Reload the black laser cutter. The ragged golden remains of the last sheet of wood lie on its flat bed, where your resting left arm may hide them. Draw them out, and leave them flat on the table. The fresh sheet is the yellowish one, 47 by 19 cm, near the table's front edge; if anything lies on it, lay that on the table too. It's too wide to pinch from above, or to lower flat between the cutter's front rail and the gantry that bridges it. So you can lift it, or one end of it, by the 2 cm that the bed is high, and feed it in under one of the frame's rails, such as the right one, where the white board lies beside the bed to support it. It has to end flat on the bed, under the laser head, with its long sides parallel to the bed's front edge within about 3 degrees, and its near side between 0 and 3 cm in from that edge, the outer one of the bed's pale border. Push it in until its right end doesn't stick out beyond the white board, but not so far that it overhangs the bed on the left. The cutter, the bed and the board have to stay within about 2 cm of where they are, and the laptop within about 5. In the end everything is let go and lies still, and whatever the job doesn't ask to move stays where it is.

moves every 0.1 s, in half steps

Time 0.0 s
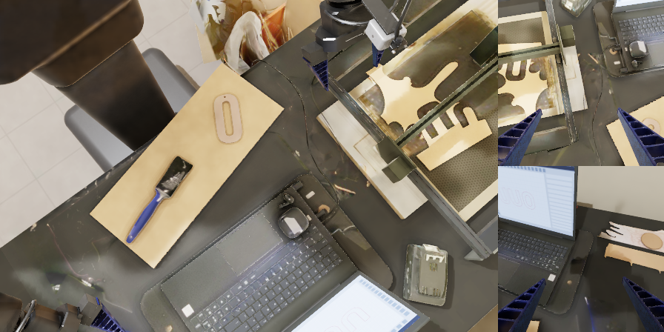C578 R441663203568559457446501416104e342632269 L543662325525581447411498454103e501643403

R504510522498488506500
R507518546498476511500
R513536588496454523500
R517548618494438532500
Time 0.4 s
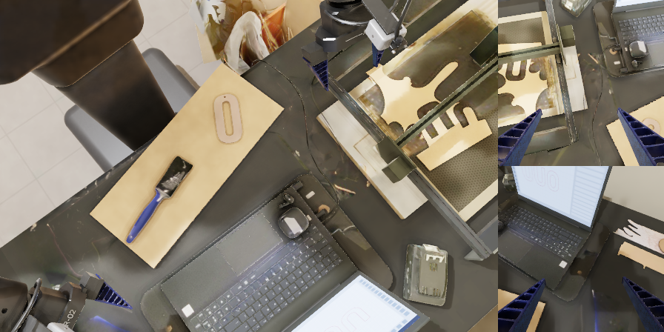C578 R442667212570564468462494408104e340629268 L543662325525581447411498454103e501643403

R518554632494432534500
R520552632492430533500
R520552632492430533500
R521552635494430534500
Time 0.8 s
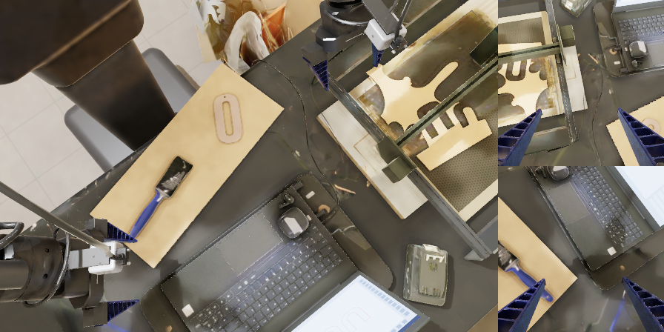C578 R446680243557582500520486403104e346625258 L543662325525581447411498454103e501643403

R521550635492430533500
R522548633494430532500
R522550636494430532500
R522552633492428533500
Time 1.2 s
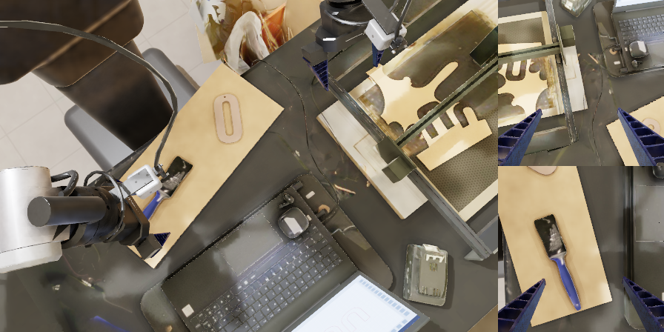C578 R450690270531593518567493426104e366630251 L543662325525581447411498454103e501643403

R516554607495442527500
R512554577494456522500
R503546537497478513500
R501534511500492503500e512496495
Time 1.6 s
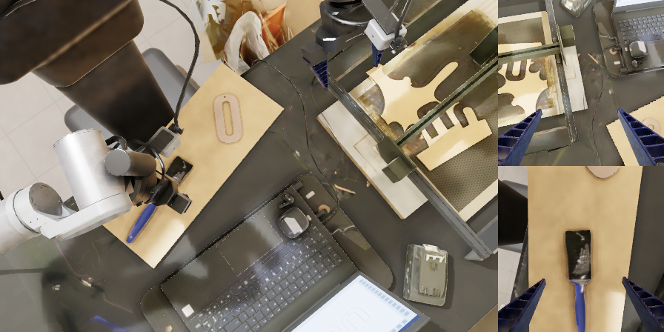C578 R452700283514597522584500445104e383636251 L543662325525581447411498454103e501643403

R497520497e498490490
R497506497
hold
hold
hold
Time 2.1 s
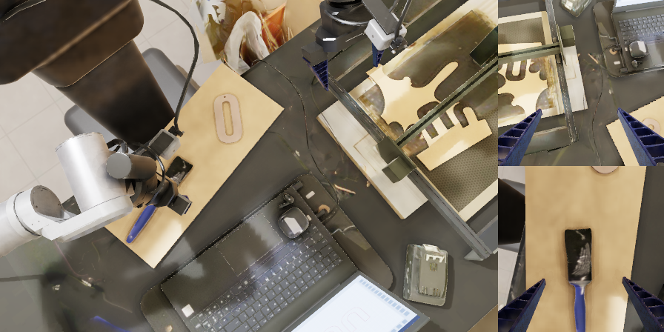C578 R452702283514597522584500446104e382634250 L543662325525581447411498454103e501643403

R497504500500502500475
R494510500500502500475
R493514502500502500485
R493510502
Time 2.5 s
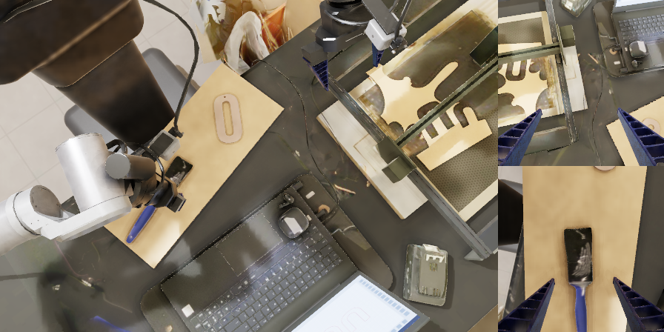C578 R451703283515597522583500445079e381635251 L543662325525581447411498454103e501643403

R494512500
R497514500
R497514503
R499508504
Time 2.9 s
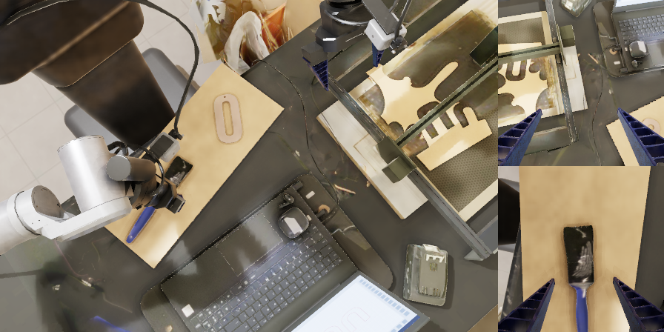C578 R451705283515597521583500444079e381635251 L543662325525581447411498454103e501643403

R499510504
R499512502
R499514502
R500510503
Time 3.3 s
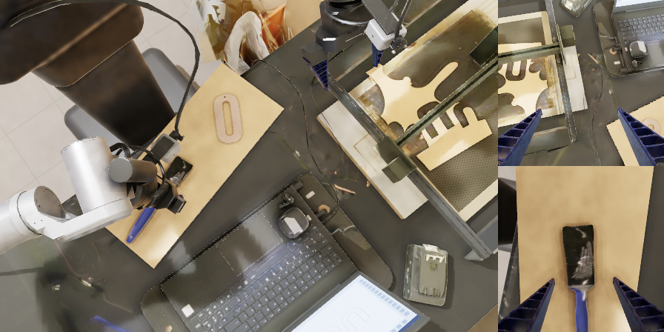C578 R451707283515597521583500444079e380636252 L543662325525581447411498454103e501643403

R499510504
R499512504
R497514503
R499510502
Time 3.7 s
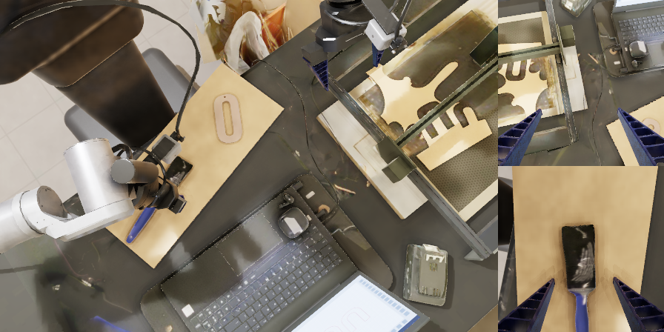C578 R451709283515597521583500444079e380636252 L543662325525581447411498454103e501643403

R499510502
R500512503
R499514504
R499510504
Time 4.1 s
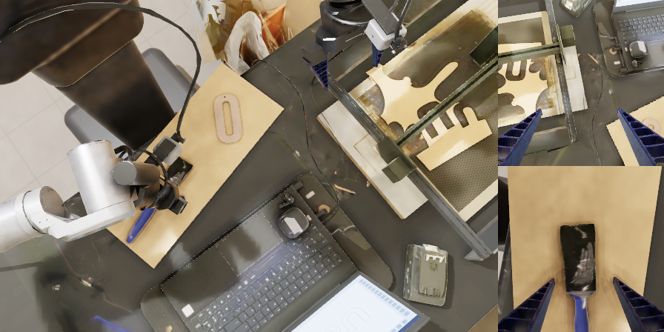C578 R451711283515597521583500444079e380637253 L543662325525581447411498454103e501643403

R499508504
R500510503
R497512503
R497512503
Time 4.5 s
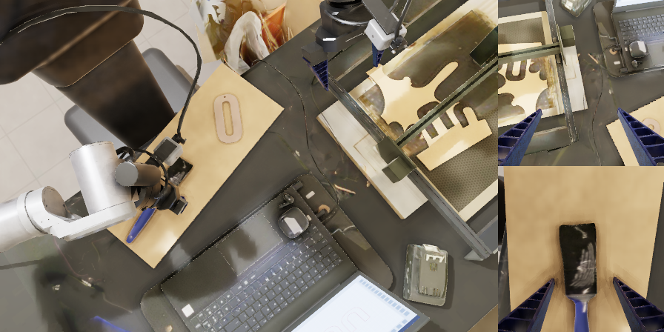C578 R451713283515597521583500444079e380637253 L543662325525581447411498454103e501643403

R499512504
R500500500
hold
hold
R498498499
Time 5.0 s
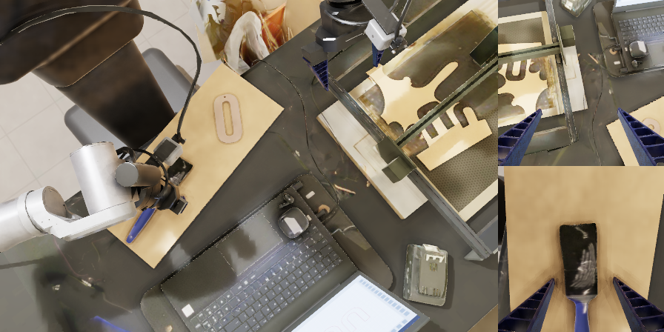C578 R451713283515597522583500445079e380637253 L543662325525581447411498454103e501643403

R498496499
R500496497
hold
hold
hold
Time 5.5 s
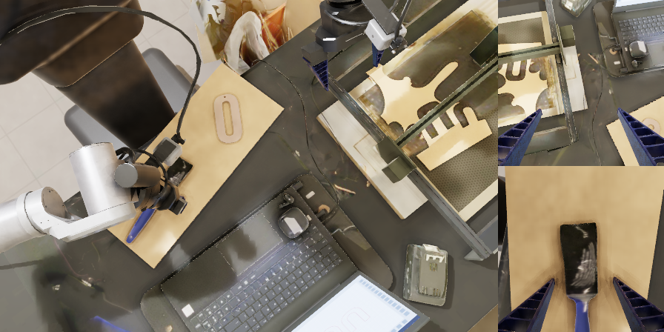C578 R451713283515596522583500444079e380637253 L543662325525581447411498454103e501643403

R500496500500500500460
R500494500500500500460
R500476500500500500460
R501458498500500500460
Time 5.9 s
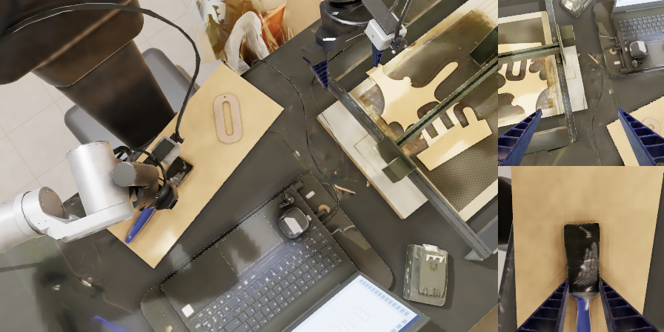C578 R450709283514597522583501444040e379636252 L543662325525581447411498454103e501643403

R490444484498506499461
R475440468498512499461
R442464436498528499461
R416488411500540500490
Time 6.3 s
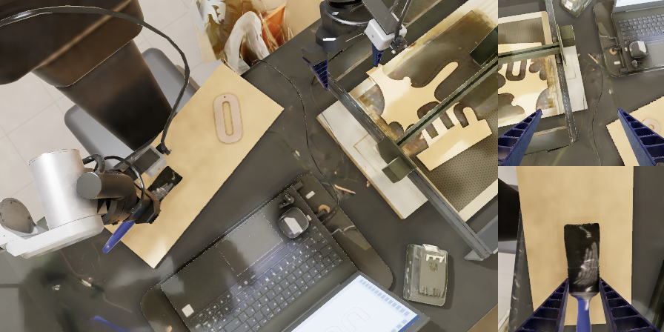C578 R442700273518597519574500433040e369629249 L543662325525581447411498454103e501643403

R398502398500546503490
R402504396500548500490
R401506395500548500490
R399506393500548500490
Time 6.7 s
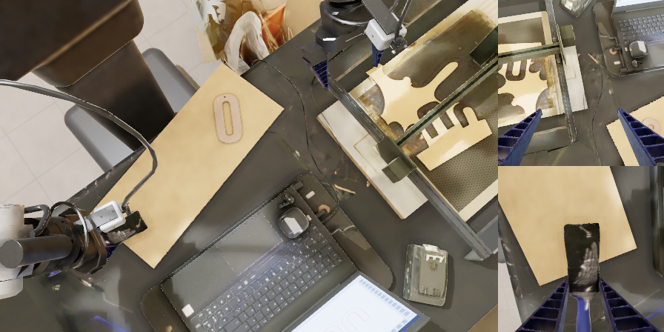C578 R422701252523596513548500412040e347615251 L543662325525581447411498454103e501643403

R401508395499546502490
R401510398499546502490
R427526423499534502490
R447542446500522503490e487514518
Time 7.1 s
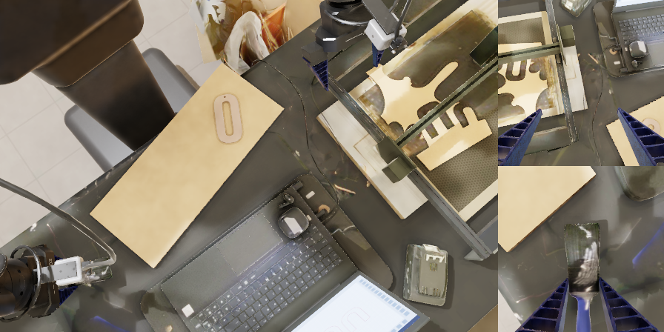C578 R406704234525597505523499403040e338606254 L543662325525581447411498454103e501643403

R476554479503510500490e498540517
R491558495
R499542504
R502524501
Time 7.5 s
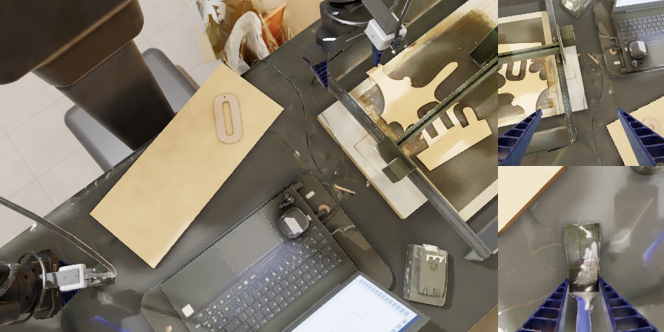C578 R404713232525597506520501402040e338612256 L543662325525581447411498454103e501643403

R501510498
R502504501
hold
hold
R500500500498500499514 L480514499506504502500
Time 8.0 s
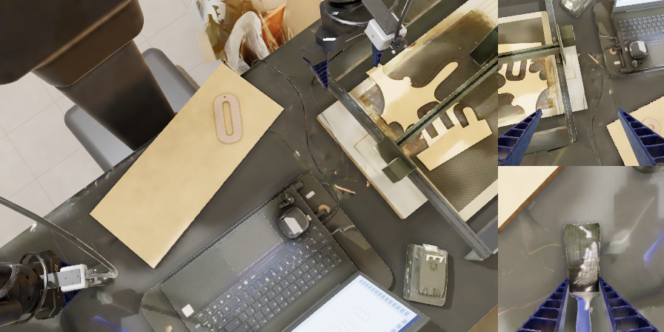C578 R404714232525597506520501402040e338613256 L543662325525581447411498454103e501643403

R500500500500500500510 L462528498511506502500
R499488502500500500533 L423552497522514506500e514480517
R497474500500500500524 L395572496530520508500e525474514
R497458500500500500537 L382582498535522509500
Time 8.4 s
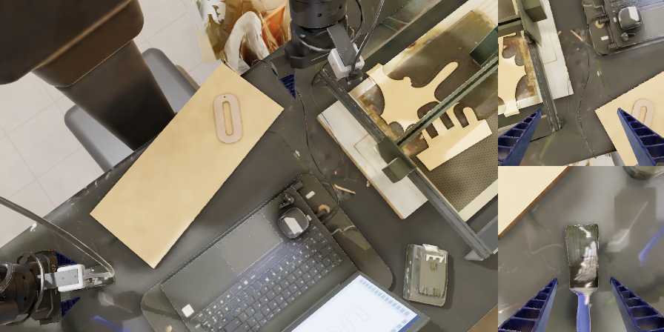C578 R404710232526596505520500402077e338610256 L527674324517590461407501462103e504640404

R499448502500500503524 L382580495535522509500
R499458502499500502521 L382578492533522510500e530502447
R499472502500500500509 L382578492533522510500e540494439
R497490503500500500505 L385582498536524507500
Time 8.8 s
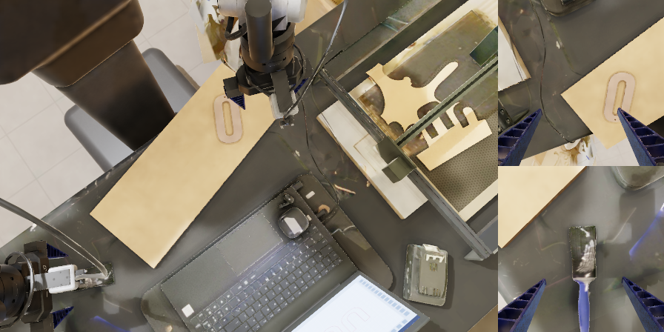C578 R404703232525597505520500402103e336605255 L503690323506598482403502476103e509641393

L381584497535524509500
L406578498527518508500
L435572502523514504500e502506440
L467554501511508502500e516490466
